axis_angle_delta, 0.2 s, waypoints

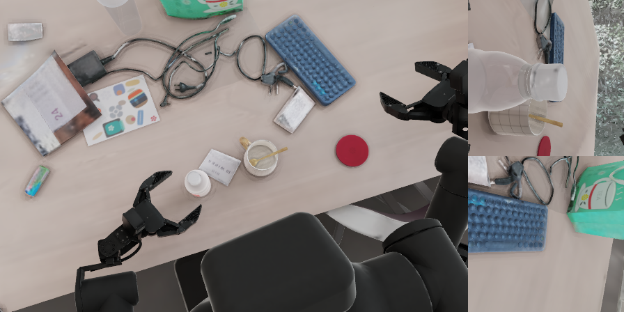R 375 -439 202, 76 31 -57, 39 -92 1, 108. L 285 90 95, 40 -87 -28, -91 -42 1, 108. Camera 148 22 1062, 18 -6 -98, -29 -96 0

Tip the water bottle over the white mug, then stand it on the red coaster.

left position: 0.6 -1.6 -0.5; rotation: -0.72 -0.45 -0.54 1.0; gripper: 6.8
